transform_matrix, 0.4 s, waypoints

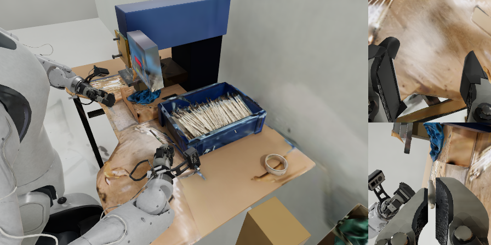R 412 -193 165, 51 86 -5, 20 -18 -96, 5. L 304 162 164, 60 -76 -25, -56 -62 55, 41. Camera 212 -709 751, 35 67 -66, 88 -47 0
right matrix: 0.838 0.196 0.509 0.412 -0.480 -0.177 0.859 -0.193 0.258 -0.965 -0.054 0.165; gripper: 0.005
left matrix: 0.574 -0.558 0.599 0.304 0.193 -0.619 -0.762 0.162 0.796 0.553 -0.248 0.164; gripper: 0.041

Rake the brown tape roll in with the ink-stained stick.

right matrix: 0.799 0.217 0.561 0.417 -0.498 -0.284 0.820 -0.213 0.337 -0.934 -0.119 0.169; gripper: 0.000
left matrix: 0.602 -0.490 0.630 0.304 0.242 -0.641 -0.729 0.183 0.761 0.591 -0.268 0.162; gripper: 0.042
